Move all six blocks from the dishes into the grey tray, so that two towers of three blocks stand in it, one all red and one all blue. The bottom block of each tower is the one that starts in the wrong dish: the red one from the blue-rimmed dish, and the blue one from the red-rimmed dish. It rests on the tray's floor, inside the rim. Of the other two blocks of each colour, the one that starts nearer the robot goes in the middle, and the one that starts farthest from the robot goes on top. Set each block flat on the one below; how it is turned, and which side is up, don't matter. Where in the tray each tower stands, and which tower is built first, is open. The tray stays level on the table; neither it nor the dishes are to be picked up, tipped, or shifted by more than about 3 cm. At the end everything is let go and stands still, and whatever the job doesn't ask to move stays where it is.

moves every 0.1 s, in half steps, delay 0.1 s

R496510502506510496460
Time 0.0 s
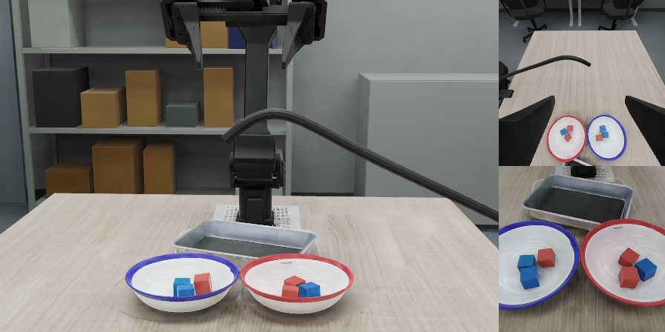C513 R498512418496565424400501505087

R492520505509518489460
R487542511521538479461
R479562515530552472483
R475580520540568463500
R472590524543578457500
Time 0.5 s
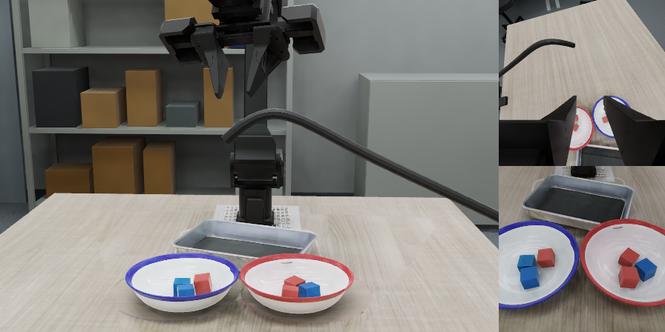C513 R495522421487579440407512535033

R472602526547584455500
R470608526549586453500
R472608524547584455500
R476608524545580455500
R477602522540570461500
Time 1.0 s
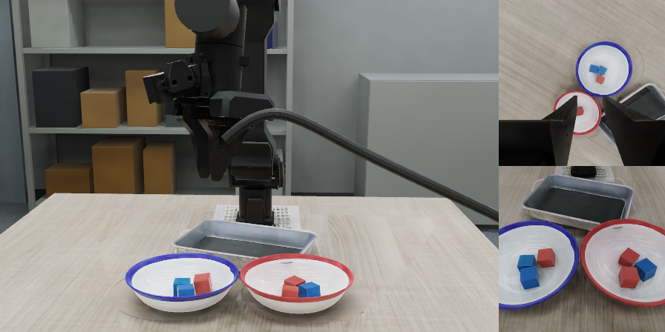C513 R488548427494599487462510592031

R481596517536562466500
R487582511524542476500
R492572507515528485500
R496550504506512494500
R498532498
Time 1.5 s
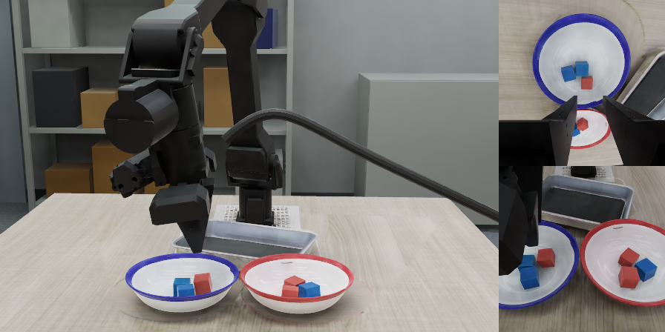C513 R484570431515598509502491600031

R500514498
R500504498
hold
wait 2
R504514500498500498500
R508528499496500496500
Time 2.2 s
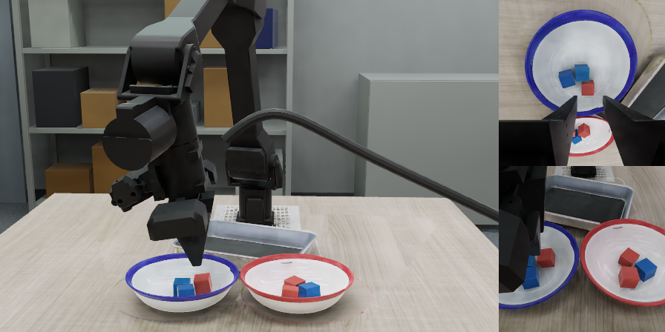C513 R484573431516598509503491600031

R508532501
R506524500
R504520502
R502518502
R502514500
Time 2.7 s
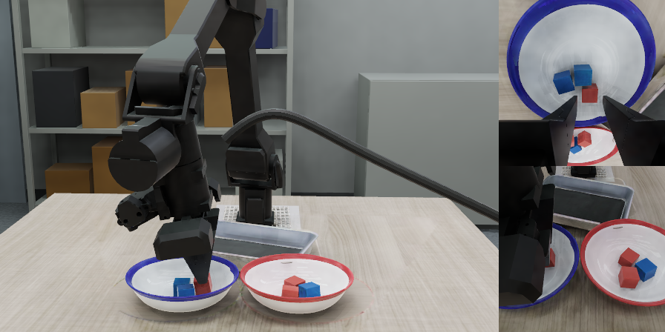C513 R486579432518598507503492600031

R502514500
R502508500
R500504502
hold
hold
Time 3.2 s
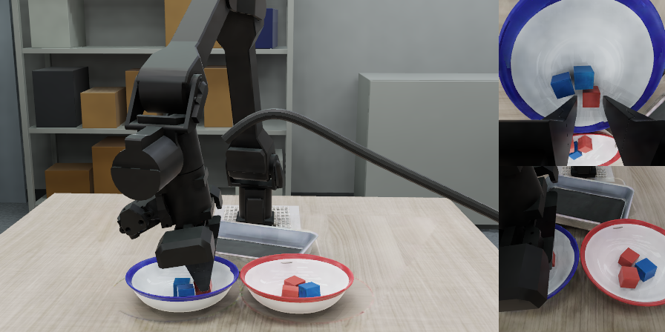C513 R486581432517598507503492600031

hold
R500500500500500500479
R500500498500500500478
R500500500500500500491
R500500498500500500494
R502488500500500500494
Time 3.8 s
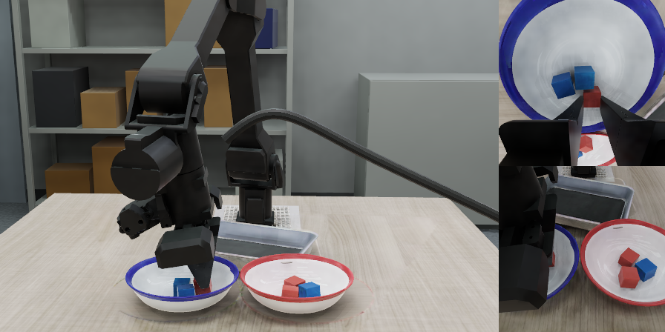C513 R486581432517598507503492600016

R506476502500500500494
R511460507498492500504
R515448515498484500500
R526454534496462504500
R536466554492442507500
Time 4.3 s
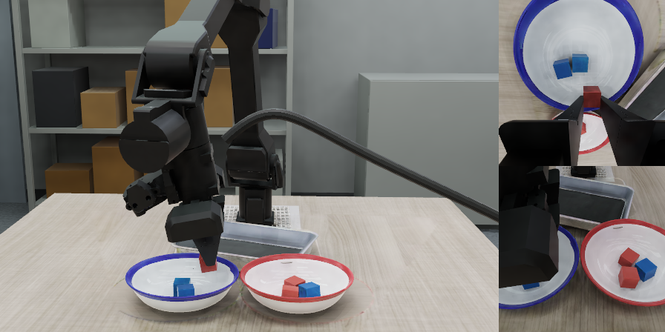C513 R489573434517598507495493600016

R547486571491420509500
R553500579491410509500
R555518580491408509500
R553526577489410511500
R545534567491422509500
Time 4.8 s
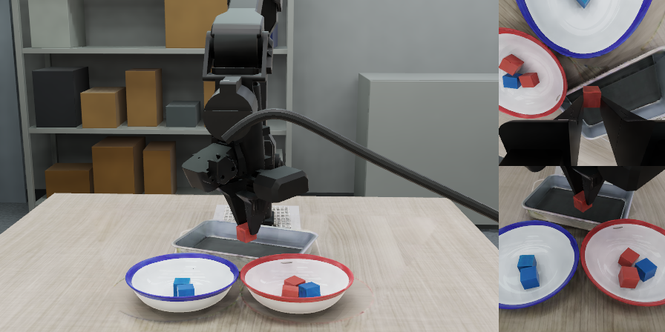C513 R501571452506600506431499572016

R538538556492436507500
R522532533496462504500
R509522515498482502500
R500510502
R500504502
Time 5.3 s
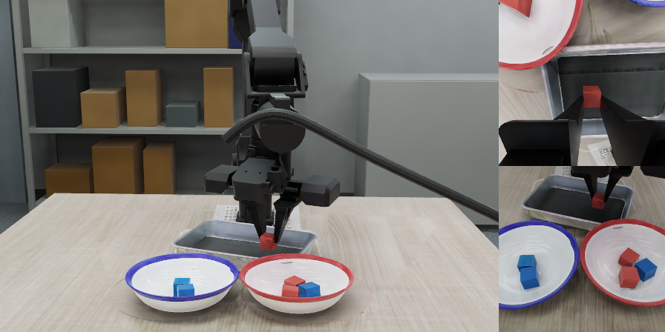C513 R508578462501600503409499541016

hold
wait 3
R498504500
R500508502
R500508500
R500508500
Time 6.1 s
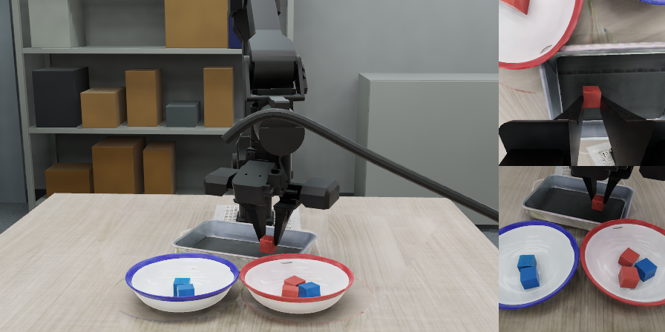C513 R508579462501600503408499540016

R500510500
R500510500
R500508500
R500508500
R500510500
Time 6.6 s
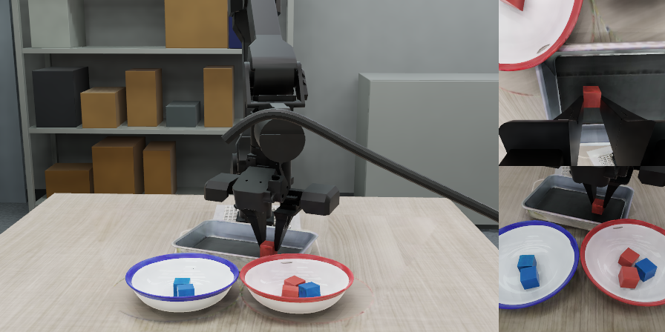C513 R508581462501600503408499540016

R500506500
R500506500
R500508500
R500510500
R500506500
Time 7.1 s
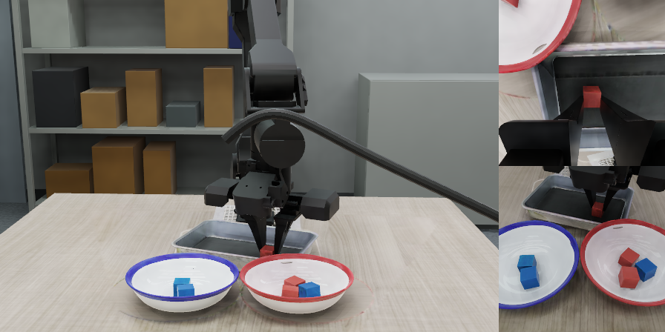C513 R508583462501600503408499540016

R500500500
hold
R500498500
R500498500
hold
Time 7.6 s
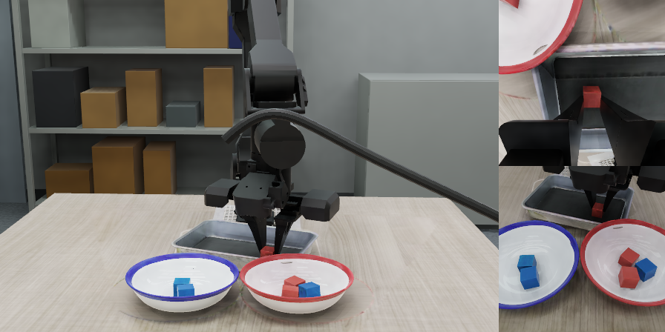C513 R508583462501600503408499540016

hold
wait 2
R500498500498500500515
R500498500500500500515
R500486502500500500510
R500472502
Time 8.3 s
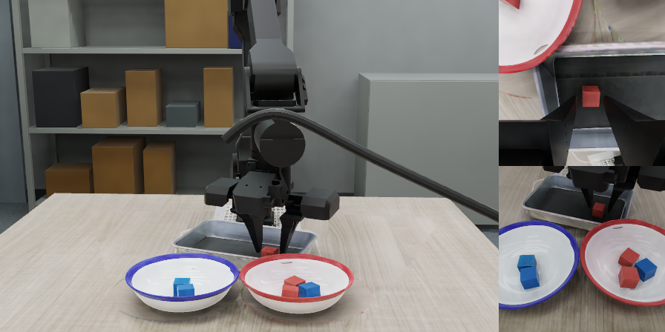C513 R508582462501600502408500540031

R500450494500494500500
R501438490500490500500
R508446463502462500500
R512460441506436500500
R514482415508408499500
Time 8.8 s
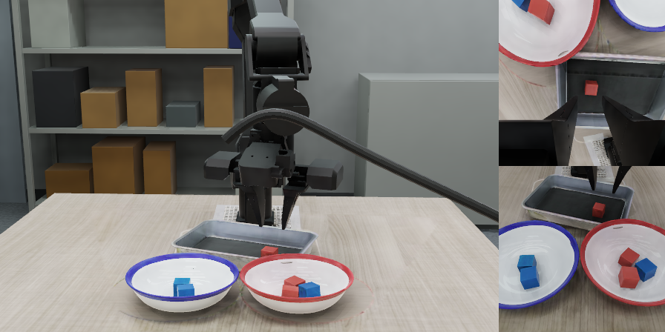C513 R509571457500600504403499525029

R516498405510394499500
R518508405510392499500
R518510405508396499500
R511506429506424500500
R507506451504446502500
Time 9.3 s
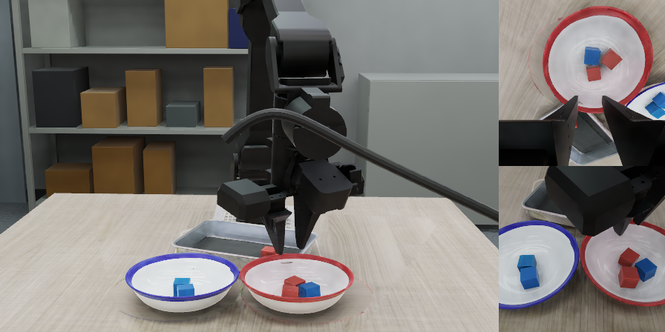C513 R513572434497599510419503442029

R505502478502476502500
R501500492500492500500
hold
hold
hold
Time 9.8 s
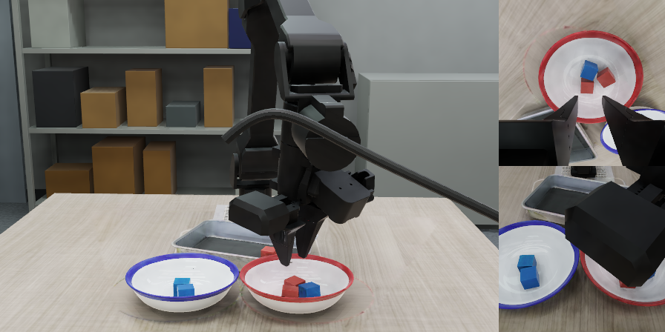C513 R514573430494599511430504429029

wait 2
R500508502498502496500
R500518504494504494500
R502522504491506493500
R500522502489508493500
R500520502496504494500
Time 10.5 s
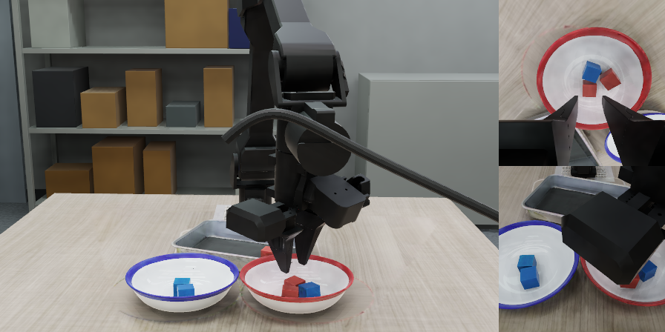C513 R514576431499600508428504431029

R498520500
R500516498
R500516502
R500514500
R502512500
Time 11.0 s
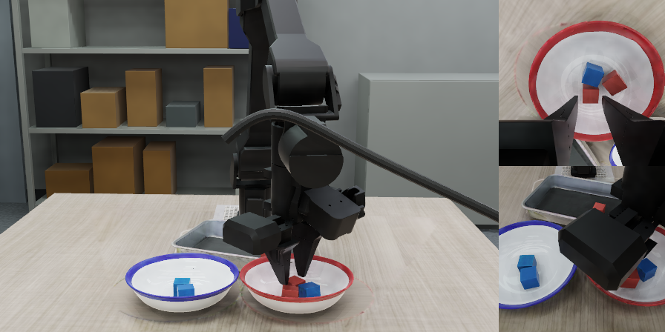C513 R514580431501600506427505432029

R502506500
hold
hold
hold
R498500500500500502480
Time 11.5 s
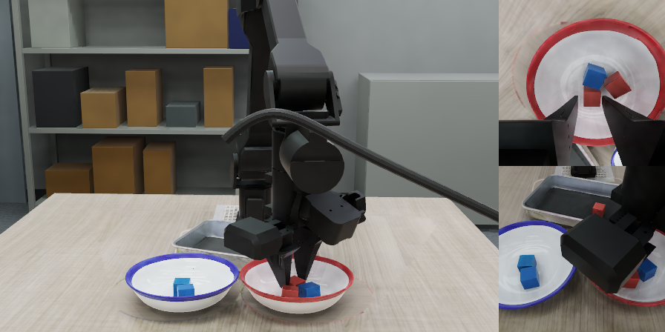C513 R514581432501600506427505432029

R498500498498500502480
R498500498500500500492
R500500498500500500495
R500488502500500500495
R500476504500500500495
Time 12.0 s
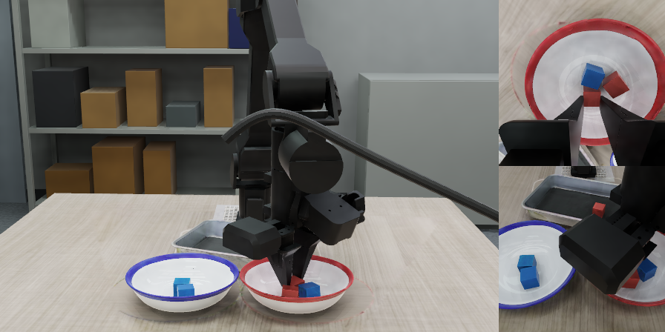C513 R514581431500600506427504432016

R497458514500510500504
R495448522498518500500
R491454543498546500500
R488466561498568500500
R485492579498590502500
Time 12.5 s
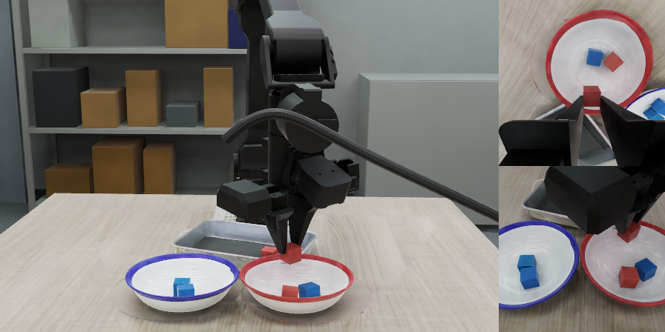C513 R513571438501600505414503448016

R484508587498600502500
R484518587498598502500
R483518581498592502500
R488516561498566500500
R491512543498548500500
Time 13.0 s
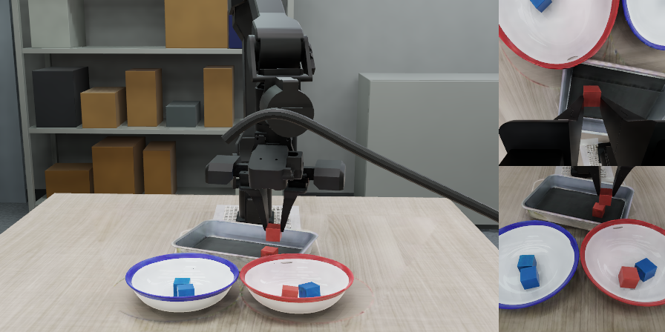C513 R509572458500600503403500526016

R495506518498522500500
R498502506500506500500
hold
hold
hold
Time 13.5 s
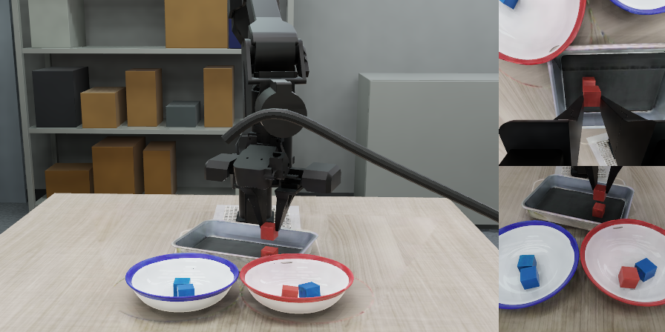C513 R508573462501600502408500540016

R500508498
R500516500
R500518500
R498518500
R500516500
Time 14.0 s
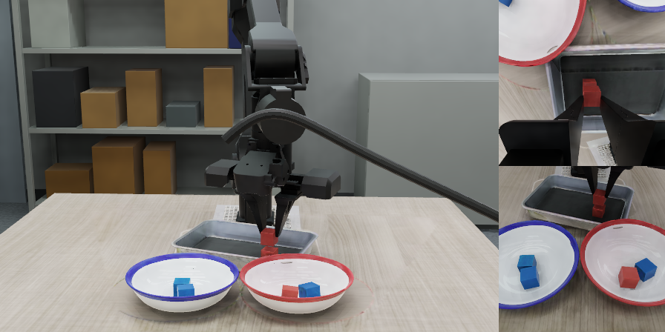C513 R508576462501600502408500540016

R500512500
R500506500
hold
R500502502
hold
R500502502
R500502502500500500518
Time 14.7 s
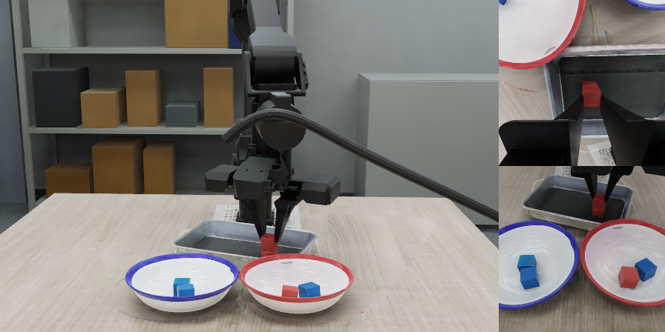C513 R508577461501600502408500540016

R498502504502500500518
R500494502502500500512
R500484500
R502472494498504500500
R501464490498506500500
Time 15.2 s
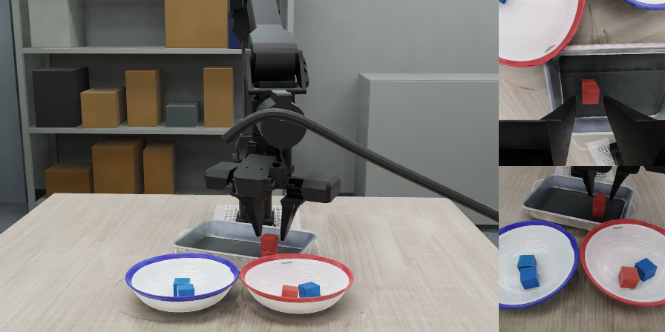C513 R508576462500600503408499540033

R511468459496524496500
R520476433495538492500
R526490406493554488500
R529502390491562489500
R529508390491564489500
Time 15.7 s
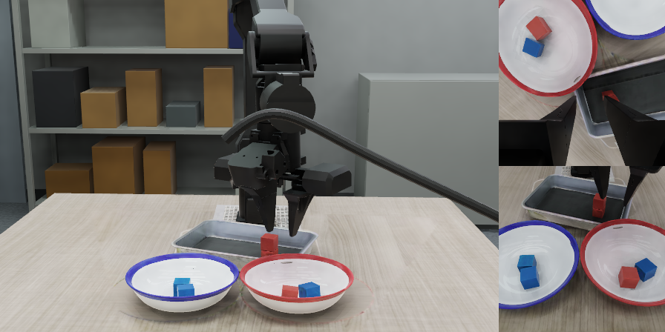C513 R512571447505600498424505565033

R529510396493562488500
R521508422493546490500
R516504443495534492500
R506500472498516496500
R503500492
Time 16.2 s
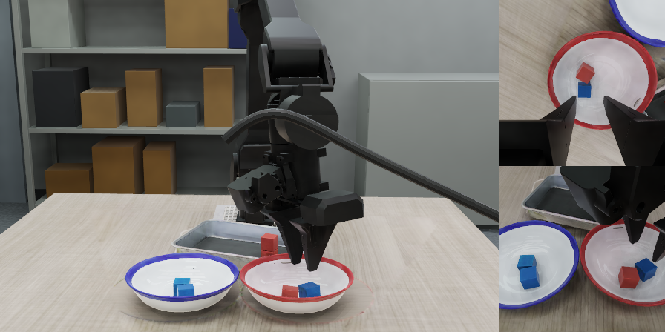C513 R517574427509599491458512590033

hold
hold
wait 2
R504512498500498502500
R508524497502496502500
R508526495
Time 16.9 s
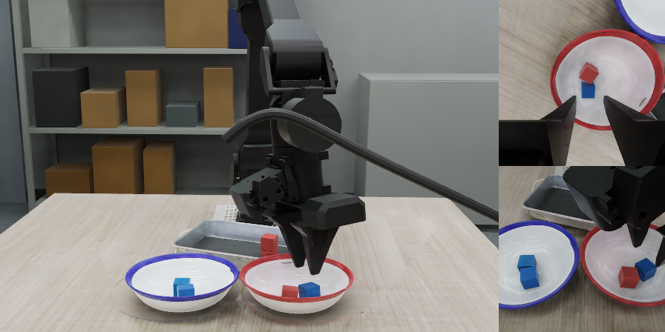C513 R518575426509599491458512590033

R502522496
R500520496
R502518498
R502514498
R502512500
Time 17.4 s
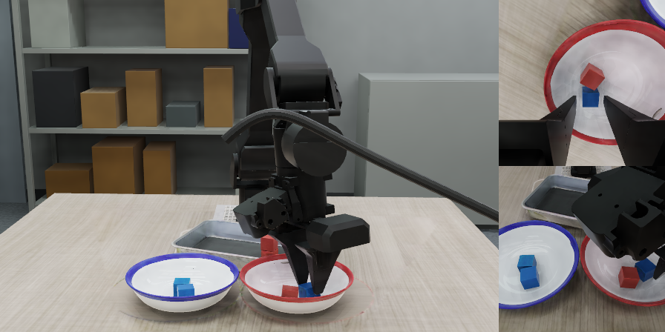C513 R519581425509599492457511590033

R502508500
hold
hold
hold
hold
R500500498500500500476
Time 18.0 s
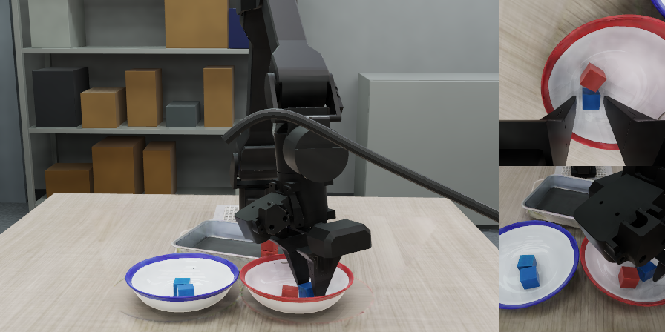C513 R519582425509599492457511589033

R500500500500500500476
R500500498500500500490
R498500500500500500495
R502488502500498500495
R504478502500500500495
